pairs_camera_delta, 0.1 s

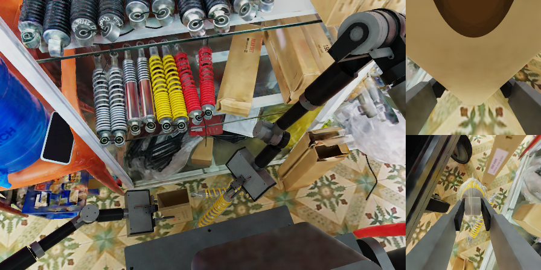R 100 202 924, -41 65 64, -57 -73 37, 21. L -125 283 1007, 86 6 50, 20 88 -44, 52. Camera 1210, 0 -45 -89

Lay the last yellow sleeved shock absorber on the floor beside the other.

R: position x=-1 y=+7 z=+7 rotation rx=-0.9 ry=-2.6 rz=-2.1 grip=-11 | L: position x=+0 y=+0 z=+0 rotation rx=+0.0 ry=+0.1 rz=+0.0 grip=-10
